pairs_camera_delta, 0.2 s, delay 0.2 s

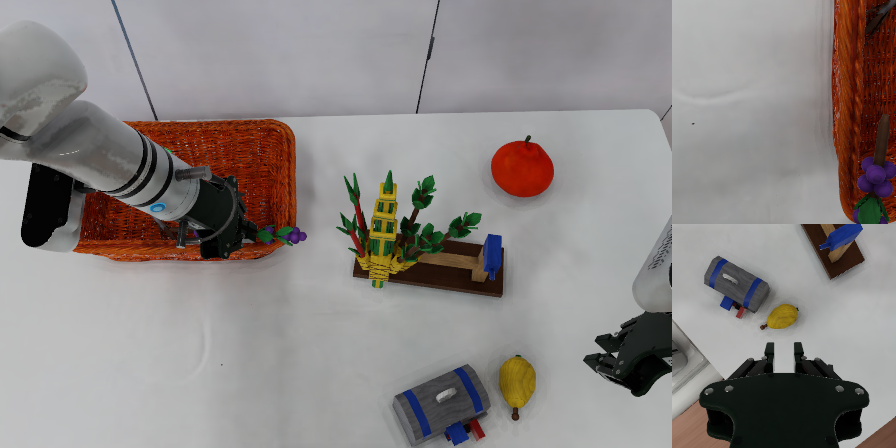R 252 121 589, -28 29 91, 61 -68 40, 17. L -101 9 704, 36 28 89, 6 -96 28, 6. Camera 764, 0 -50 -87

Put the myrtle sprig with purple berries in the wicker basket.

R: position x=+0 y=+0 z=+0 rotation rx=+0.0 ry=+0.1 rz=+0.0 grip=-1 | L: position x=-17 y=-49 z=+14 rotation rx=+4.4 ry=-4.3 rz=-13.2 grip=-6
